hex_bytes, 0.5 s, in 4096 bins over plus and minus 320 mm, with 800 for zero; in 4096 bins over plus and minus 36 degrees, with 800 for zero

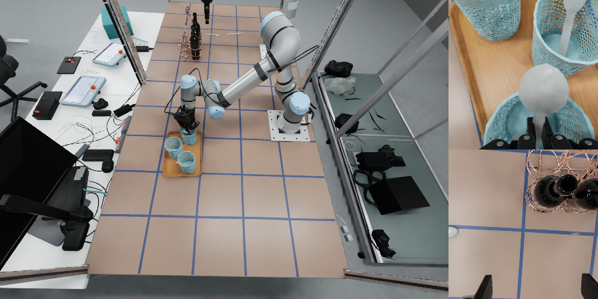R -88 701 1383, -3 100 4, -5 -4 100, 88. L -174 931 629, -9 95 -31, -96 0 28, 11. Camera 1026, 4 87 49, 100 -4 0

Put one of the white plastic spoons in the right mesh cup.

8008008008008008000008008008028087FE806B0E
